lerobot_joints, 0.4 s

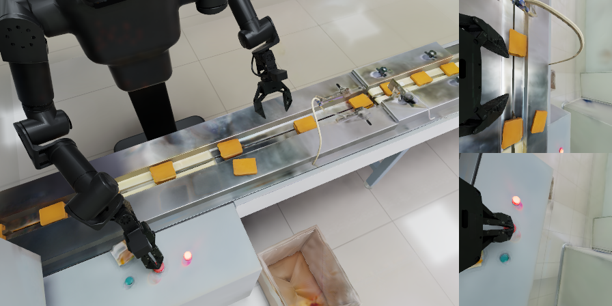R joints -9 -18 21 -91 -37 57 -20, 460 -171 41, 49 9 -87, 17 -98 0, 0. L joints 69 23 24 -111 29 7 -12, 107 449 82, 62 0 -79, 0 -100 0, 95. Camera 748 -39 1087, -48 21 -85, 40 92 0
{"right_j1.pos": -9.3, "right_j2.pos": -18.0, "right_j3.pos": 21.5, "right_j4.pos": -91.4, "right_j5.pos": -36.9, "right_j6.pos": 57.0, "right_j7.pos": -20.4, "right_grip.pos": 0, "left_j1.pos": 68.9, "left_j2.pos": 22.5, "left_j3.pos": 24.0, "left_j4.pos": -110.7, "left_j5.pos": 28.6, "left_j6.pos": 6.6, "left_j7.pos": -12.1, "left_grip.pos": 100}

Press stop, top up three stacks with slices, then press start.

{"right_j1.pos": -9.2, "right_j2.pos": -17.9, "right_j3.pos": 20.8, "right_j4.pos": -91.9, "right_j5.pos": -37.9, "right_j6.pos": 59.3, "right_j7.pos": -21.2, "right_grip.pos": 0, "left_j1.pos": 68.7, "left_j2.pos": 22.7, "left_j3.pos": 24.0, "left_j4.pos": -110.5, "left_j5.pos": 28.6, "left_j6.pos": 6.7, "left_j7.pos": -12.2, "left_grip.pos": 100}
